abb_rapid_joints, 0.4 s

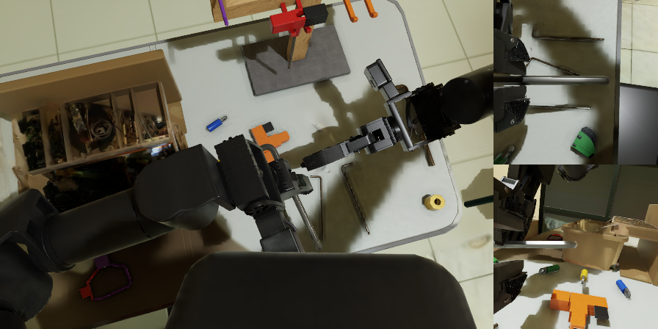R joints 77 -128 -23 -99 -122 12 56, 295 -128 79, -10 96 -27, 22 -24 -95, 37. L joints -49 30 -79 -125 -36 4 -79, 245 -87 71, -5 -38 -92, -14 92 -37, 14. Camera 156 24 780, 23 -5 -97, -23 -97 0
T_ROB_R: MoveAbsJ [77.3,-127.9,-23.4,-98.8,-122.3,12.2,56.2], vmax, fine, tool0;
T_ROB_R: g_MoveTo 36.9;
T_ROB_L: MoveAbsJ [-48.6,30.4,-78.5,-124.5,-35.9,3.7,-79.2], vmax, fine, tool0;
T_ROB_L: g_MoveTo 13.7;

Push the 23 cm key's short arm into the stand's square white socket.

T_ROB_R: g_MoveTo 36.7;
T_ROB_L: MoveAbsJ [-49.0,29.1,-79.4,-123.4,-37.1,2.6,-78.4], vmax, fine, tool0;
T_ROB_L: g_MoveTo 0.0;
